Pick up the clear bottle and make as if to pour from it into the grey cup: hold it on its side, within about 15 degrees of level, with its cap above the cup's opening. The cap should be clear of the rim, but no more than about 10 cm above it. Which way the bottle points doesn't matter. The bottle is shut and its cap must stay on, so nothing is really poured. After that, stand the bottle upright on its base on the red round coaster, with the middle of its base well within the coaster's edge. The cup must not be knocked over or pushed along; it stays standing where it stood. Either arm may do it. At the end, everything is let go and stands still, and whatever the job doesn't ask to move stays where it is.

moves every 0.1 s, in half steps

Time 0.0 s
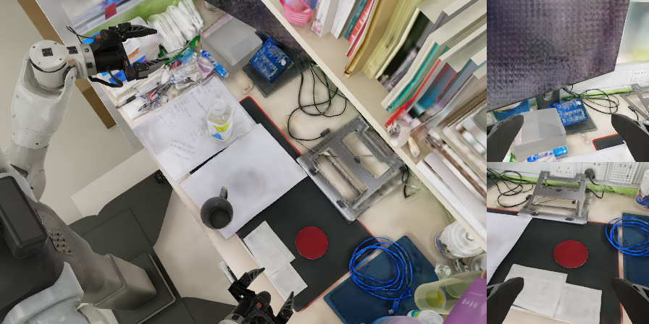C573 R519781264552559562577501436083e416771207 L452750402590527535537498407082e362776322

R495500512500496500500
R494500523501492498500
R485500553503484500500
R480502574506476499500
R470500605507466498500
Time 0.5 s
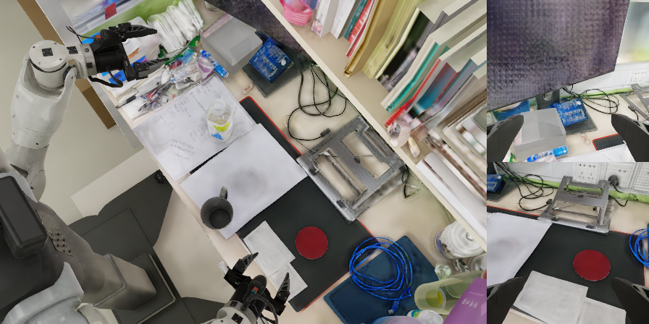C573 R515781276543557570585501447083e420771208 L452750402590527535537498407082e362776322

R463502623507462498500
R462500634508458499500
R460500636508458499500e566516539
R463498636507458498500e570514550
R462498637508456499500
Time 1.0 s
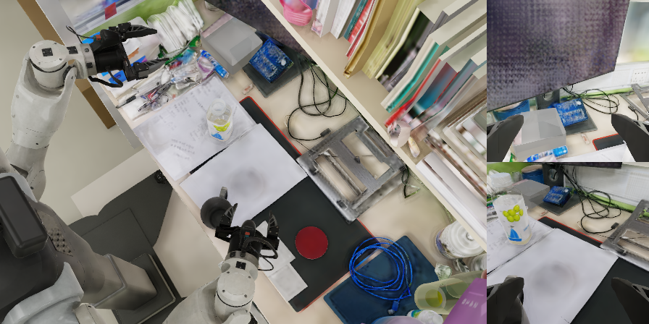C573 R505782310513551585598503483083e435774216 L452750402590527535537498407082e362776322

R463498636510456498500
R462500634510458498500
R462500634507458498500
R461500632507458498500
R469498612507466498500
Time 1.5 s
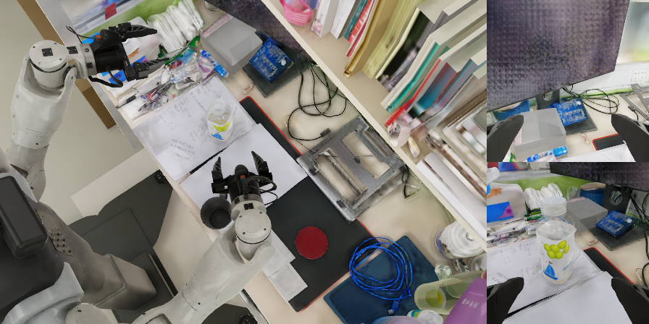C573 R495782344481544588598500521083e453773233 L452750402590527535537498407082e362776322

R476498592506472499500
R483498561503482500500
R491500539500490500500
R496502517
R501500506
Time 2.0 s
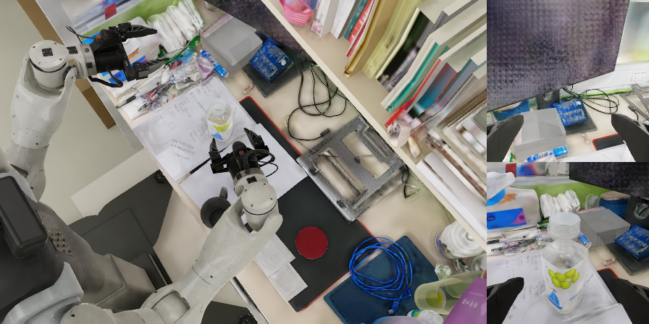C573 R492782356471543586595500533083e460770244 L452750402590527535537498407082e362776322

hold
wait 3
R495504509
R493508518
R486516535502496501500
R482524547
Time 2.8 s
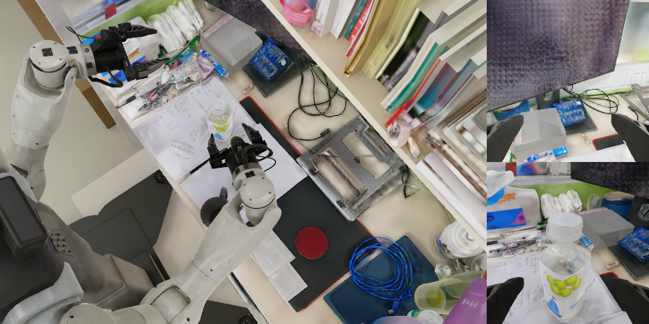C573 R490784361469542585594500534083e459769247 L452750402590527535537498407082e362776322

R477530556
R476530561
R477528559500498500500
R478526555
R485520540
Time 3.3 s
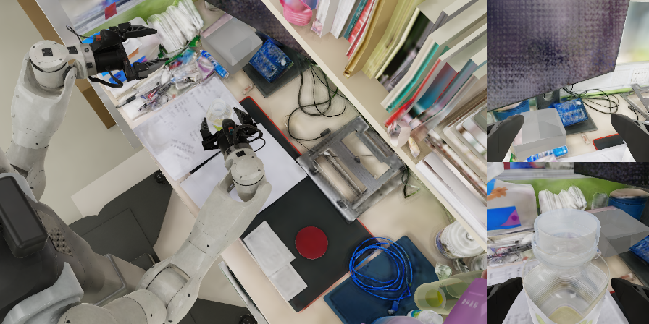C573 R484791375468542585594500535083e458766257 L452750402590527535537498407082e362776322

R488514527
R497508513500500500460
R499502504500500500460
R500500500500500500474
R500500500500500500474
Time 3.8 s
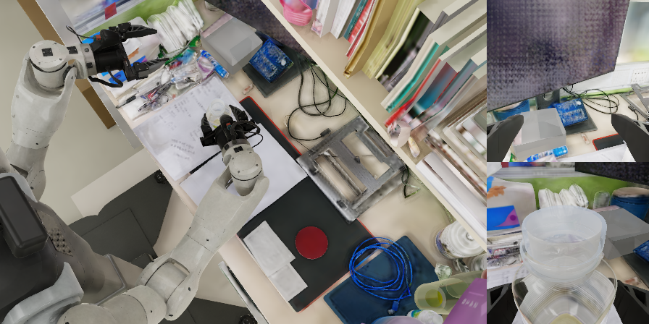C573 R483792378468542585594500535070e458765259 L452750402590527535537498407082e362776322

R500500500500500500474
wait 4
R500492500
R500486500
R502468494499500494490
R505456488499498489490
R509448471499494476490
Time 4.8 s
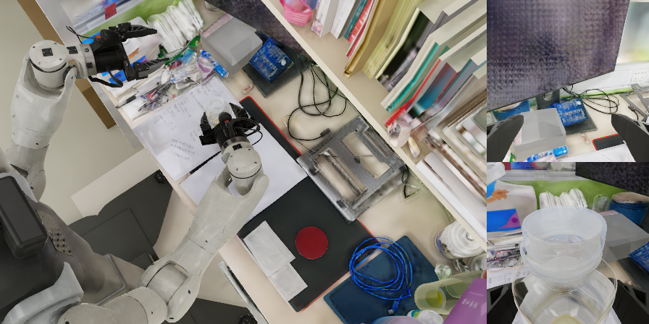C573 R484786375470545584593495536070e459766257 L452750402590527535537498407082e362776322

R513450453498494465490
R515448432498492452490
R515450416497488443490
R518458406497486438490
R518466403497486438490
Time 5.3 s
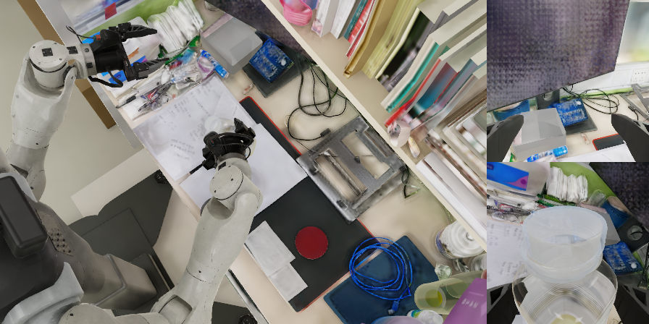C573 R490775355488558580577454545070e466767238 L452750402590527535537498407082e362776322

R516482402496488439490
R516496402495488437490
R516508402494486438490
R516512402496486439490
R516516402496488442490
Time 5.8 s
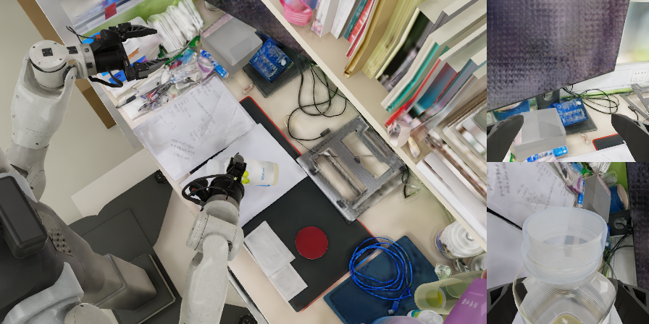C573 R496776330515561578534423554070e467762209 L452750402590527535537498407082e362776322

R513520402495488444490
R511518418494490451490
R506518430493492461490
R503512453498494475490
R500512469499496486490
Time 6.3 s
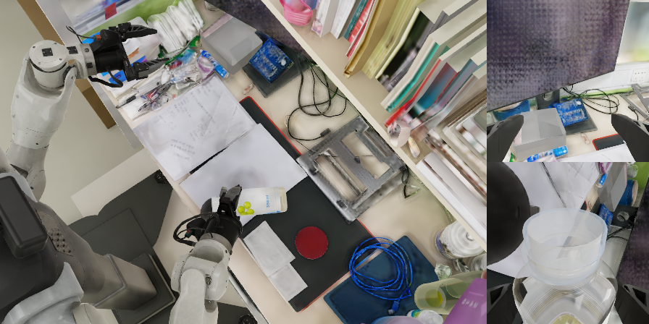C573 R500779312531555578500418558070e463751187 L452750402590527535537498407082e362776322

R500504487499498494490
R498500496
R500496500
R500496500
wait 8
R504500498503502503490
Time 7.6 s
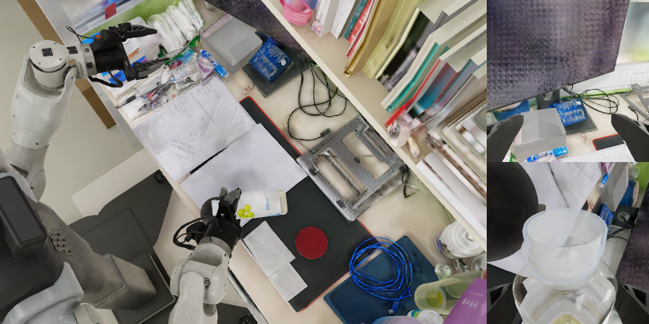C573 R500779311531554578499418557070e462749185 L452750402590527535537498407082e362776322

R510500498503504505490
R522502492506512515490
R533502488511516525490
R545502483515522536490
R556504479517526542490
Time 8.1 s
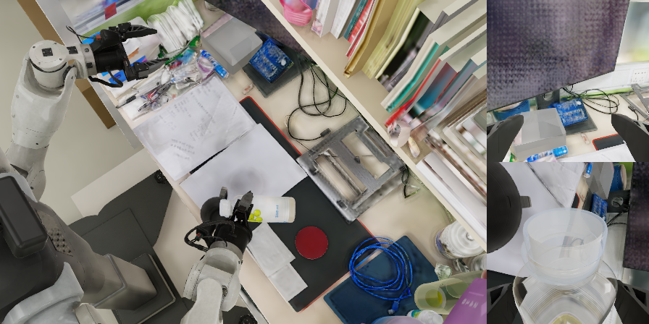C573 R506779309529553580525416547070e460751185 L452750402590527535537498407082e362776322

R563502477520530545490
R566504474522532549490
R567504475522532549490
R567502475522532549490
R566500477522530549490
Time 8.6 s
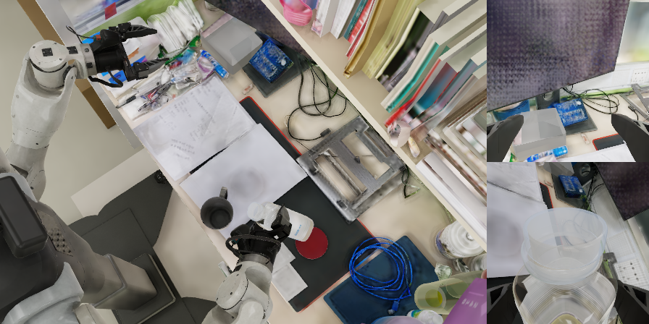C573 R521779304527550583571432518070e456758190 L452750402590527535537498407082e362776322

R569502476523530548490
R569506476523532548490
R566510477523532550490
R565514478523530550490
R565516478522530549490
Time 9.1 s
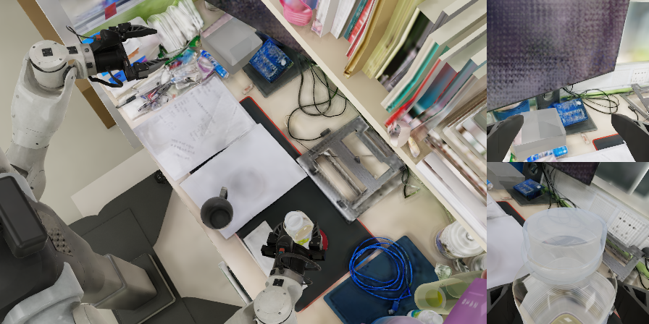C573 R537782298528545585594471484070e455764199 L452750402590527535537498407082e362776322

R557520482520526542490
R547522484518522535490
R534524487511516527490
R525524492509510520490
R514522499507506511490
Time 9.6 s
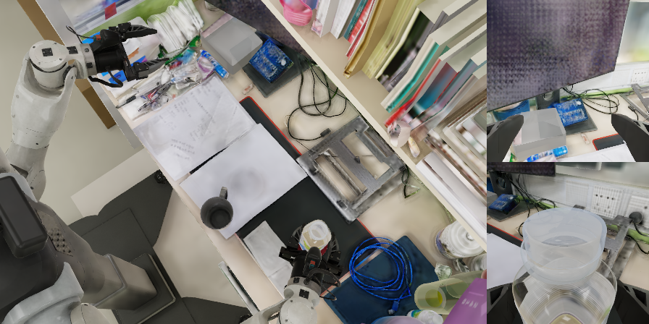C573 R546787295530542586595498468070e457767206 L452750402590527535537498407082e362776322

R506524499
R502520501
R500520500
R499514502
R499512502
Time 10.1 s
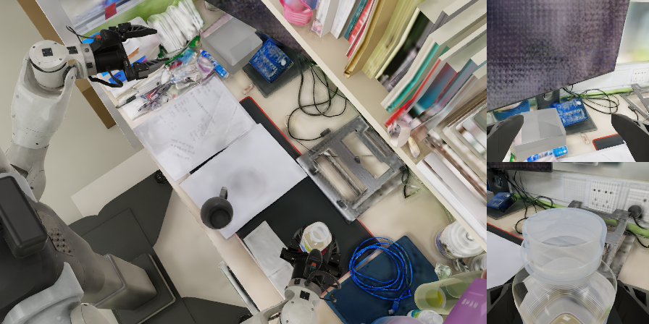C573 R547791295530541586594499467070e456768207 L452750402590527535537498407082e362776322

R499508502
R499504502
R497502503
R497502503
hold
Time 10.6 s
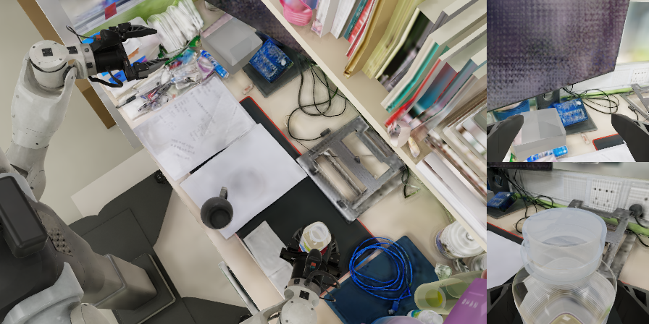C573 R547792295530541586594499467070e456768207 L452750402590527535537498407082e362776322

hold
hold
R500500500500500500514
R500500500500500500513
R500500500500500500510
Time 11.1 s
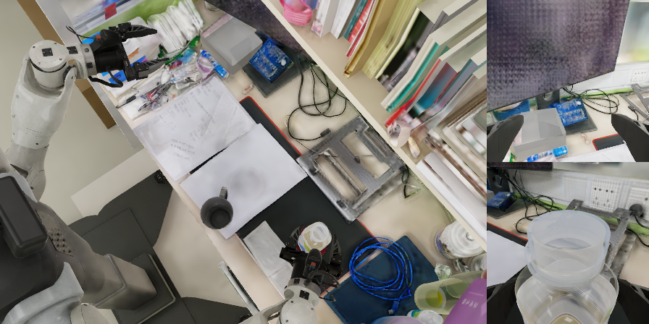C573 R547792295530541586594499467081e456768207 L452750402590527535537498407082e362776322

R500500497
R496492486
R490484474
R484472453
R480464439
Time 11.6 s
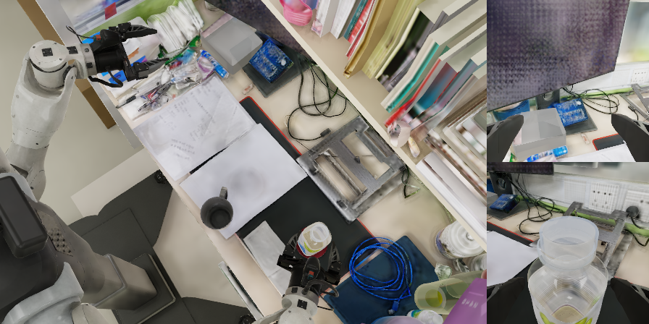C573 R544787288530541586594500467081e453767203 L452750402590527535537498407082e362776322

R480460434
R477460434
R482470446
R488480461
R493490481
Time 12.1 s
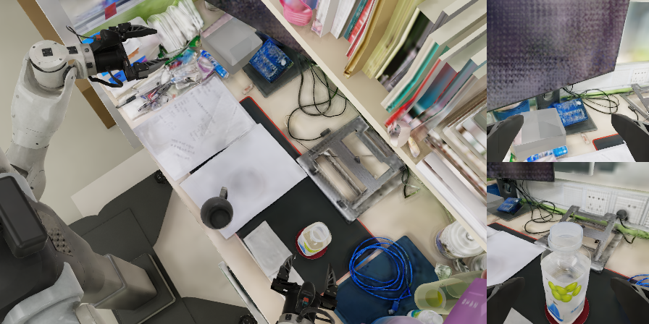C573 R540780276530541586594500467081e448764195 L452750402590527535537498407082e362776322

R498496493
hold
hold
hold
hold
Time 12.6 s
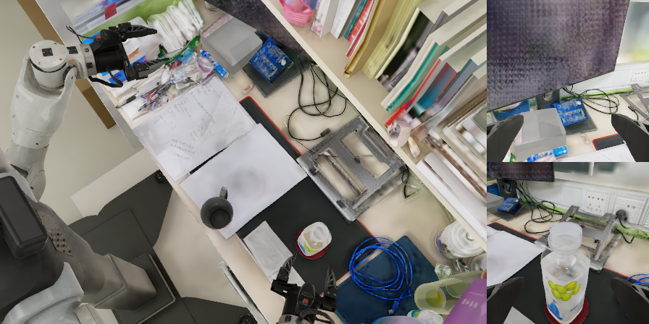C573 R540779275530541586594499467081e448764195 L452750402590527535537498407082e362776322

hold
hold
hold
hold
hold
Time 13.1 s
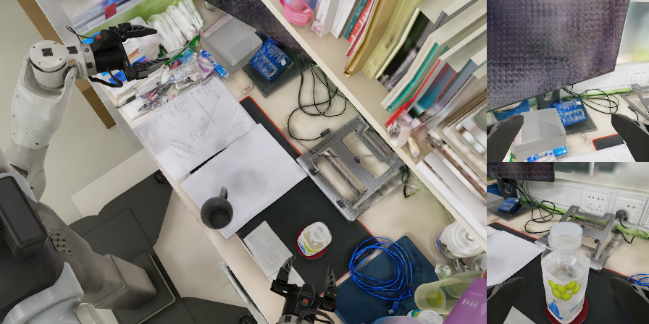C573 R540779275530541586594499467081e448764194 L452750402590527535537498407082e362776322

hold
hold
hold
hold
hold
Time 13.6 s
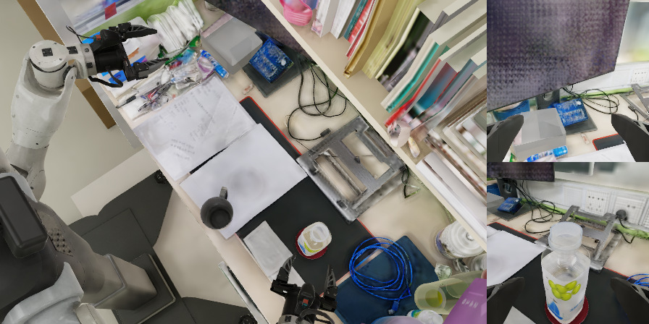C573 R540779275530541586594499467081e448764194 L452750402590527535537498407082e362776322

done
